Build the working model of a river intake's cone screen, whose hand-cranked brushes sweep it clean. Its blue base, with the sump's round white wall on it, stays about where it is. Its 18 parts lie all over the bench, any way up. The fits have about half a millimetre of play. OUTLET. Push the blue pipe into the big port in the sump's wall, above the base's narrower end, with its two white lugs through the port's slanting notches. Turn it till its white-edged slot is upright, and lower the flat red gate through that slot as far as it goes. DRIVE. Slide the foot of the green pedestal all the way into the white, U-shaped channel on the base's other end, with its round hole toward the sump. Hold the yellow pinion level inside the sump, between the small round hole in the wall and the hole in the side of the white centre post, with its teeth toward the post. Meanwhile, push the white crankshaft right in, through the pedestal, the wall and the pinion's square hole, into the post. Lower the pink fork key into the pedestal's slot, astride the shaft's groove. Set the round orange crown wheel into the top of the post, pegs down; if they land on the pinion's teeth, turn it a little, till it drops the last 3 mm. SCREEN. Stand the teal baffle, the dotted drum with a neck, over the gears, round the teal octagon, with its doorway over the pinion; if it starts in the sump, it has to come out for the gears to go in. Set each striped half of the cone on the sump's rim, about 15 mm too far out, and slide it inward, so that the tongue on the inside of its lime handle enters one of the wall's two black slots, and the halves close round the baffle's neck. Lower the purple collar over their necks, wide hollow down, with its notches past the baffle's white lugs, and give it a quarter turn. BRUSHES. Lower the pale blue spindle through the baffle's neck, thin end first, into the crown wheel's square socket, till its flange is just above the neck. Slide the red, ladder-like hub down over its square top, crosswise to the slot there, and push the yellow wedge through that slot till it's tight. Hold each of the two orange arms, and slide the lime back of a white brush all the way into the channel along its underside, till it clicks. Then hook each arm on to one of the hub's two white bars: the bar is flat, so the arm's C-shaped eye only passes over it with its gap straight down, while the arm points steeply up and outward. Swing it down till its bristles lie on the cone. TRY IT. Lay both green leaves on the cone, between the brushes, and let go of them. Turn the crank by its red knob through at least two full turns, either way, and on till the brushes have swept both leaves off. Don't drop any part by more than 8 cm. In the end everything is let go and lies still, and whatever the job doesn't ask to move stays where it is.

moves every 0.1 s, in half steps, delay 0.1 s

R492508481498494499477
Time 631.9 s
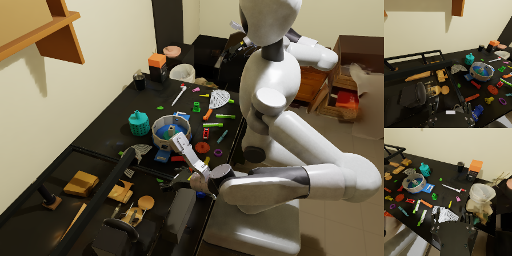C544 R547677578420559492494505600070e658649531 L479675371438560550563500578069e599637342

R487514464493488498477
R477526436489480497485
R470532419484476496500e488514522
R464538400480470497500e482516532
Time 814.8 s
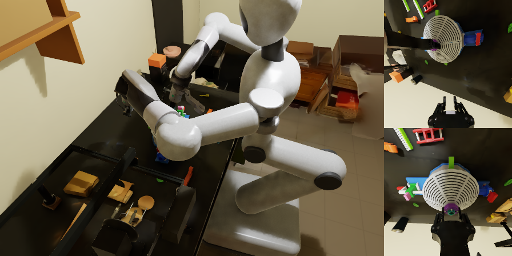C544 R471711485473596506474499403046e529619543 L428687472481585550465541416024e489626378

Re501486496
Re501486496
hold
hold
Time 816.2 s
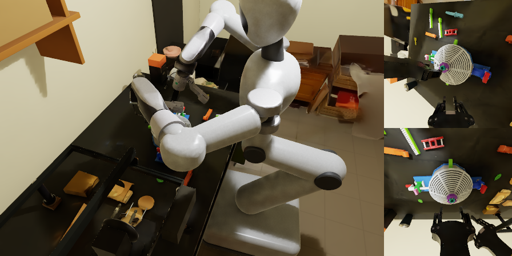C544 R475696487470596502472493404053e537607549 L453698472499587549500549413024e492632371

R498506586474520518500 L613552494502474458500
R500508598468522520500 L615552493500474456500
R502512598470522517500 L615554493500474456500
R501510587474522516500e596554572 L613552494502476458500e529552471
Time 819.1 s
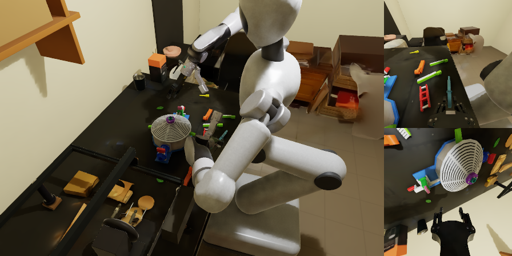C544 R473697516448584482457456421053e566619576 L536737475543558570586499449024e513665357

L510512514
L508514514
L507508508
L503504503
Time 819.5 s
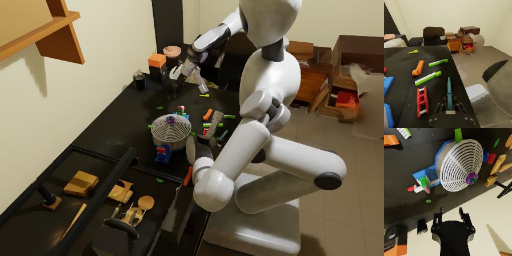C544 R473697516448584482457456421053e566619576 L537740477543558570586498449024e513667360

hold
hold
L502500499501502502475
L502500499501502502475
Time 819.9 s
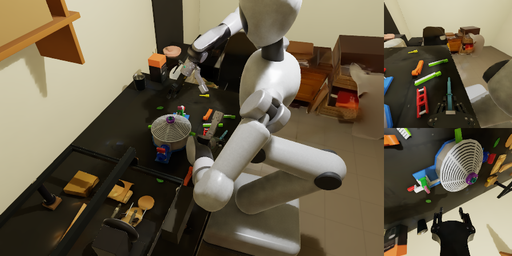C544 R473697516448584482457456421053e566619576 L537740477543558570586499448018e513668360

L501500502500500500487
L501500502500500500488
L500500500500500500488
L500500500500500500488
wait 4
L500480500
L500458500
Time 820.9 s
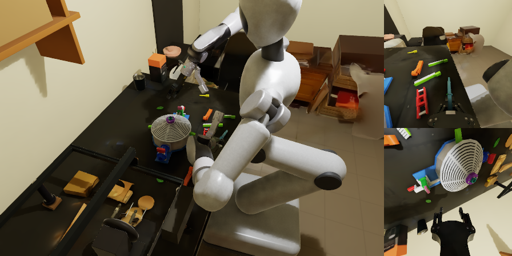C544 R473697516448584482457456421053e566619576 L538739477543558569585499448012e513667360

L492430502503504503490
L488414501504508507490
L474422504507518517490
L466438504512528526490e483482505
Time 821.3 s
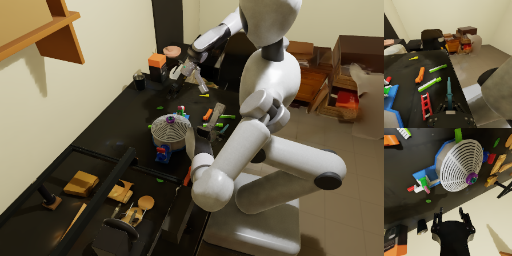C544 R473697516448584482457456421053e566619576 L537726477544559568582503443012e511663358

L456450507514536533490e479488513
L455454509516538533490
L451458512517538535490
L450462508515538535490
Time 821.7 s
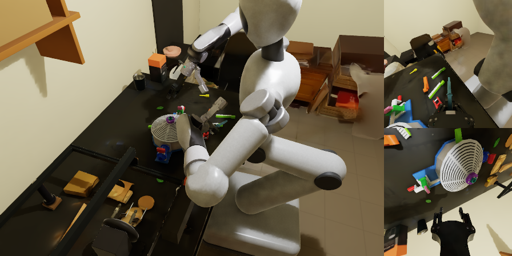C544 R473697516448584482457456421053e566619576 L529717478548562561561526425012e506659360

L453462510515538535490
L451462510515538535490
L453460510517540535490
L453460510517538535490e477486528
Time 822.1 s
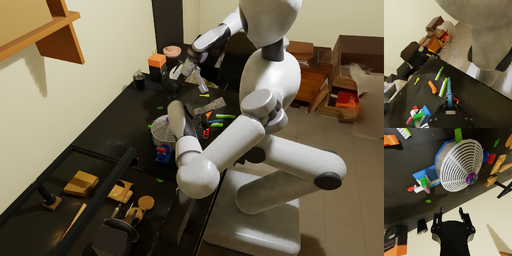C544 R473697516448584482457456421053e566619576 L520709479549568554529546416012e500655366

L452462508515538535490
L455462509514538533490
L453460510514538533490
L453460510515540535490
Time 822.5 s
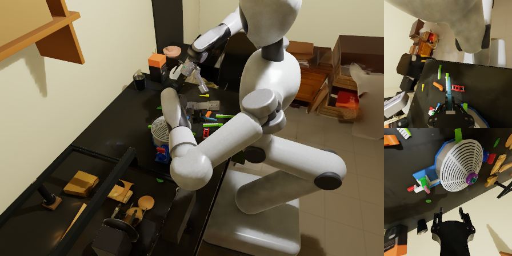C544 R473697516448584482457456421053e566619576 L512702480546575548491557419012e496651371

L453462510517538535490
L455462509517538535490e479460521
L455460509514538533490e479458521
L454460507513538536490
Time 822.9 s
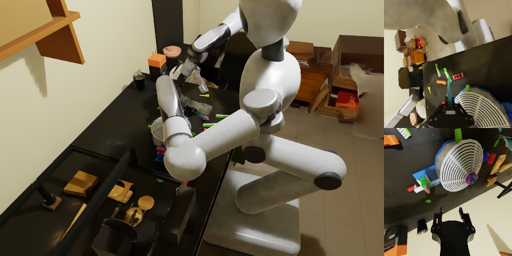C544 R473697516448584482457456421053e566619576 L503695481540580544454559434012e492646376

L455462509515538535490
L457460509516540533490
L457460511516540533490
L457460511516538533490
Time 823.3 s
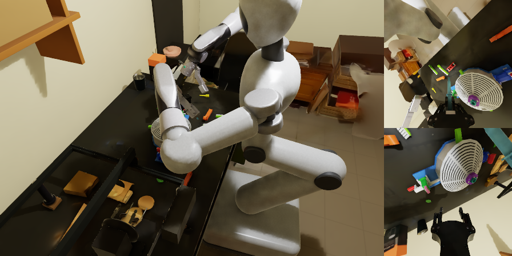C544 R473697516448584482457456421053e566619576 L494688482532585542425550457012e490641380

L451462498513540536490e494354500
L448460493511542538490e500390500
L453464491510538533490e502424499
L462468492508532527490e504448499
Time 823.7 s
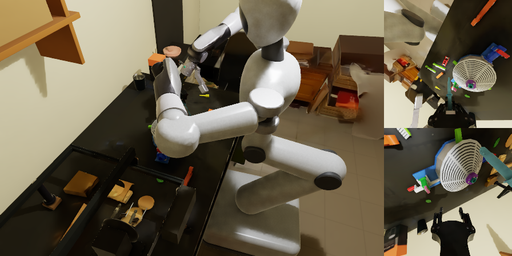C544 R473697516448584482457456421053e566619576 L488683484526586544410538479012e488625380

L472474498506522521490
L480480502505516515490
L484486503506514513490
L484486503506514513490e509454502
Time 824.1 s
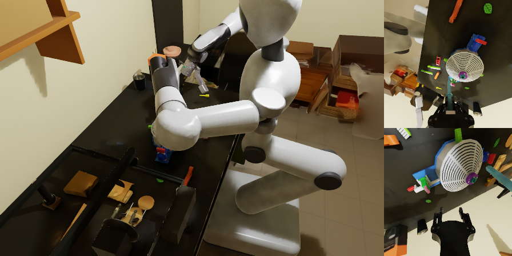C544 R473697516448584482457456421053e566619576 L482678484520588544403525496012e489617380

L480484502506518515490e511444501
L469480501506522521490
L470486503509524522490
L472492504509526524490
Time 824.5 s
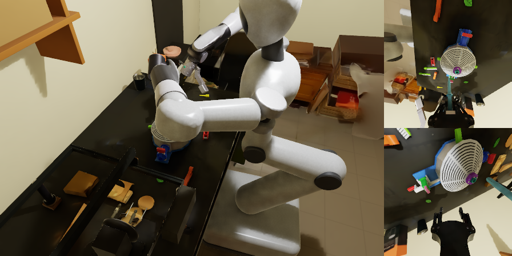C544 R473697516448584482457456421053e566619576 L478676484517587546402515509012e490611380

L478516502508520519490
L482534501505512511490
L493544498501506504490
L499542496
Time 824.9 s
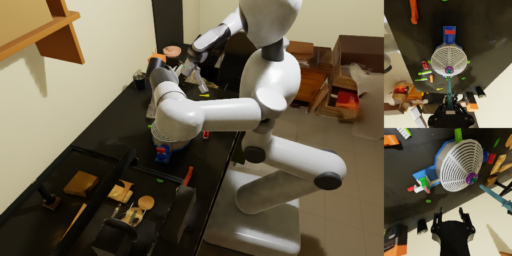C544 R473697516448584482457456421053e566619576 L474679485512587548403500525012e490610380

L499524498
L502508499
hold
hold
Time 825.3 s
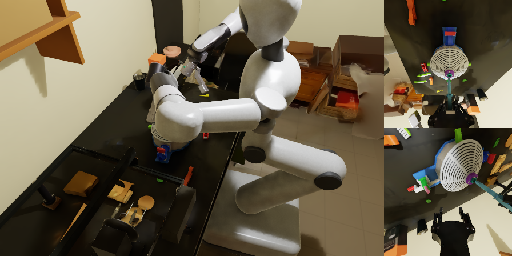C544 R473697516448584482457456421053e566619576 L474684485513587548403500525012e490612380

L495500497504498499490
L492502494506498498490
L494510493
L499516496
L499518498
